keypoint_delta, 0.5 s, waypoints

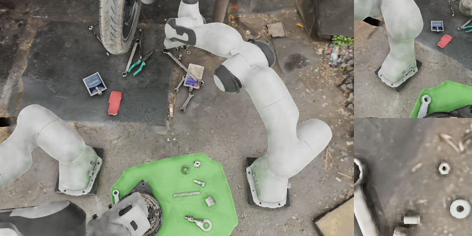R 45 1132 929, -9 99 -11, 91 13 40, 31. L -173 722 65, -32 82 48, 83 0 56, 35. Camera 1187, 2 91 42, 100 -2 0

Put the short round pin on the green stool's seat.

R499553495485498510493502513 L500500500496500498504500503
